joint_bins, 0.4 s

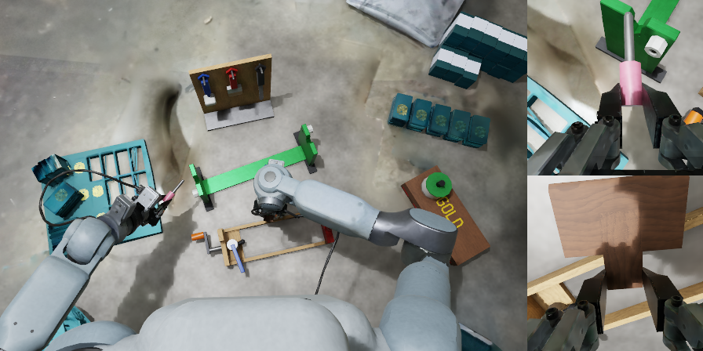R joints -30 66 -46 87 131 -18 77, 292 -33 80, -13 3 -99, -19 -98 0, 30. L joints 94 -35 -24 -112 -27 31 18, 335 251 186, 44 -37 -82, -64 -76 0, 17. Camera 126 -12 1329, 23 -1 -97, -3 -100 0

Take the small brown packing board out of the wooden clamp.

155 102 97 139 121 87 99 0 114 93 158 100 91 167 30 0
